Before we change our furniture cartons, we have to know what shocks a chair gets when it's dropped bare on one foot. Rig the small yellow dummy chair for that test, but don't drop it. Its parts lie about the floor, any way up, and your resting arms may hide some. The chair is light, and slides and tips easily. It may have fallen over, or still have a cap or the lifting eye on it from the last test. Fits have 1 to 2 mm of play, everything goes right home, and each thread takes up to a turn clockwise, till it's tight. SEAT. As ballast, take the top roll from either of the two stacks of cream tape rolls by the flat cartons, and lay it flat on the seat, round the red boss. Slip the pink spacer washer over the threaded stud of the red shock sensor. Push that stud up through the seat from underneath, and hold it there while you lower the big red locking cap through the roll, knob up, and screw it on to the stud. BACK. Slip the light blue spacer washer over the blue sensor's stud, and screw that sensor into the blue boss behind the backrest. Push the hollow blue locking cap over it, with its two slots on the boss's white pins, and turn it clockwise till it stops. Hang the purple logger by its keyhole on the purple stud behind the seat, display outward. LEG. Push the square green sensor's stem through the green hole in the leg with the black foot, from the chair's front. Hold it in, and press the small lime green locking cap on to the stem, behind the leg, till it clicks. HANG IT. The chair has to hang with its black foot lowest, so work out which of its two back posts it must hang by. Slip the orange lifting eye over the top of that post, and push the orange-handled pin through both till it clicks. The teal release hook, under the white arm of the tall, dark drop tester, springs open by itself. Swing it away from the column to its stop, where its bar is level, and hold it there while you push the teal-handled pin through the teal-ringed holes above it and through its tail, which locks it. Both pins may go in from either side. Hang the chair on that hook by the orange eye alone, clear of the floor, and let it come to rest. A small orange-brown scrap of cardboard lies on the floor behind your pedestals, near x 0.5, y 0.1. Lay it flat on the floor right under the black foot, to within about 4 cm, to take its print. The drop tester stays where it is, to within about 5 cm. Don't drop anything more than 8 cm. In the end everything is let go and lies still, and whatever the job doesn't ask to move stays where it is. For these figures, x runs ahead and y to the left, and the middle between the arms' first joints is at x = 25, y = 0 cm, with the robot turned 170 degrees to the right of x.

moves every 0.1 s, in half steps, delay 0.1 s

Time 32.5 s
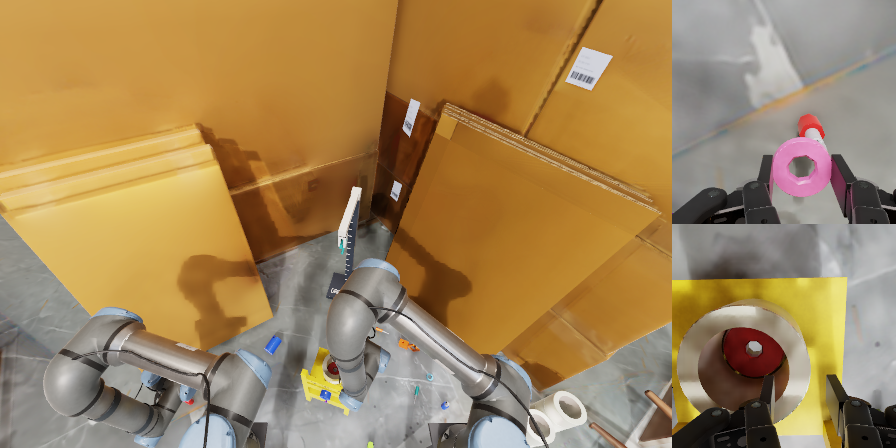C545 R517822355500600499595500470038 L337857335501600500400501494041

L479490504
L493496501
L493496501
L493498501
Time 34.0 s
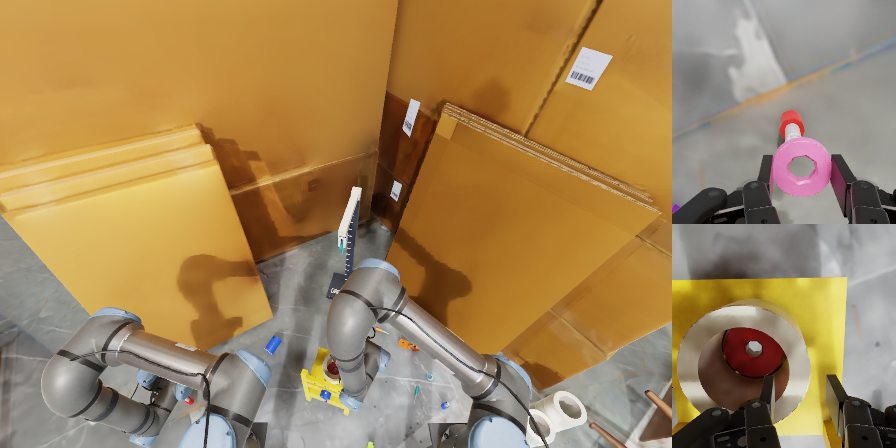C545 R517822355500600499595500470038 L333858336499600500400499490041

L506538501
L506532501
L507518499
L504510500
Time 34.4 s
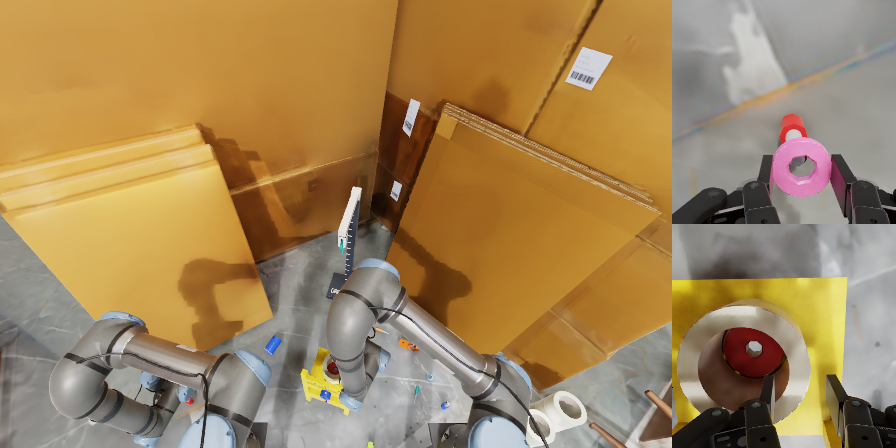C545 R517822355500600499595500470038 L333864336499600500400499490041

L505504498
L505504498
L505504498
L504504500
L504502500
hold
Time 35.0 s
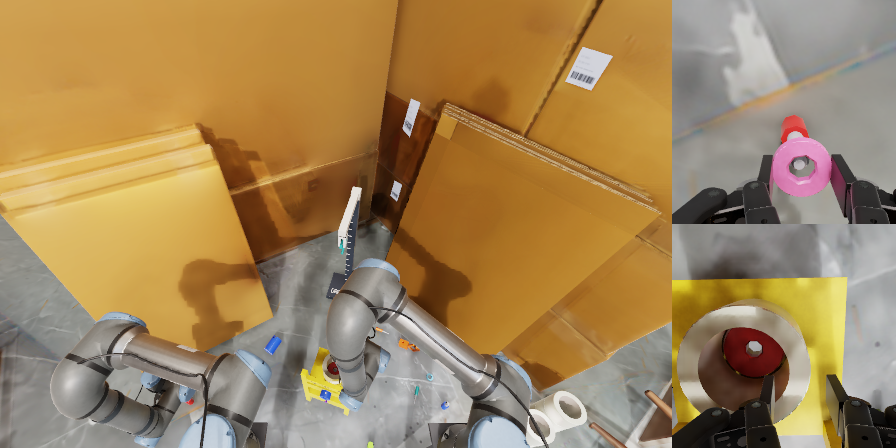C545 R517822355500600499595500470038 L333865336500600500400500490041

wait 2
L503502499
L503504499
L502506501
L499506502
L497506501
L497504501
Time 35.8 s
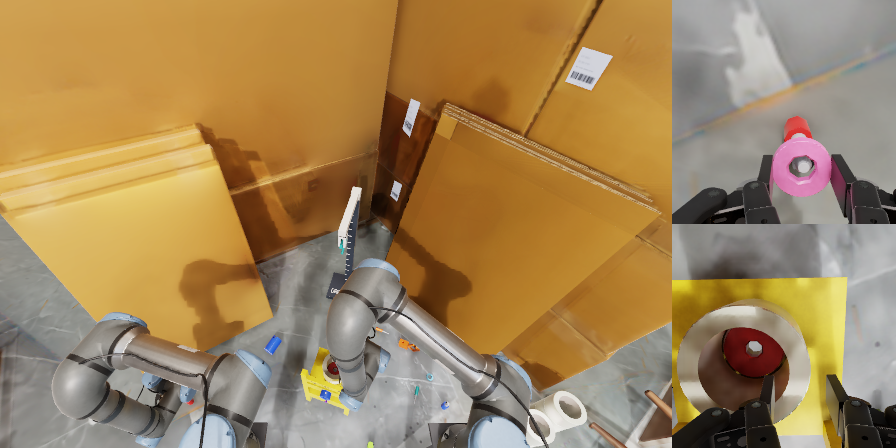C545 R517822355500600499595500470038 L334866336500600500400500490041

L497502501
L496502500
L497504501498500499490
L497506501
